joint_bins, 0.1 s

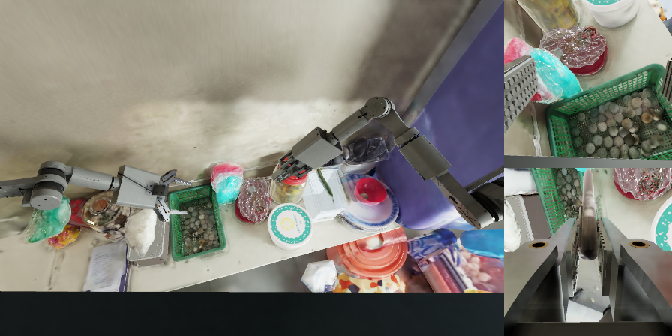R joints -64 82 79 -88 65 86 33, 469 -84 326, -6 61 -79, -1 -79 -61, 11. L joints 60 53 -29 -109 -54 28 32, 404 195 299, 18 -68 -71, -95 6 -30, 79. Torso joints 386. Base. Head 0 54. Camera 61 1 943, 58 0 -81, 0 -100 1

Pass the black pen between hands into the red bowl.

115 110 144 109 130 143 134 0 128 128 128 128 128 128 128 254 128 128 128 128 128 128
